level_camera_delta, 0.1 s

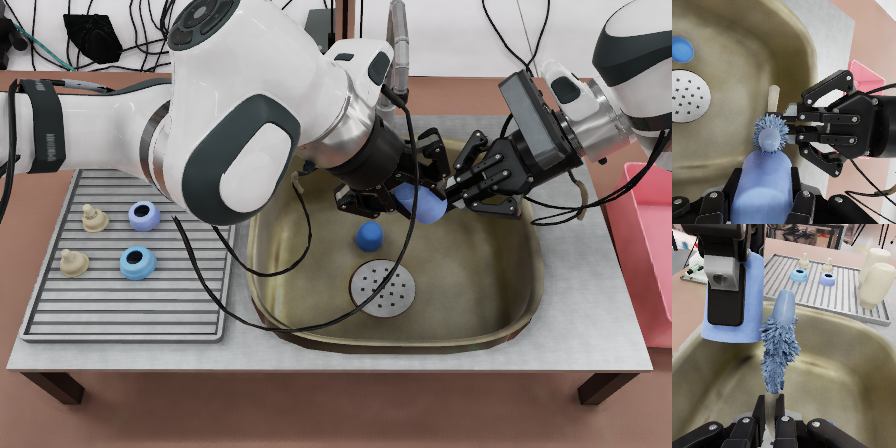R 145 599 443, -79 60 -13, -24 -11 96, 12. L 103 538 399, 58 81 13, 79 -59 16, 44. Camera 873, 0 83 56, 100 0 0

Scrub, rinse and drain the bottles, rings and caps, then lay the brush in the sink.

R486485490500496501488 L501501500500500500460
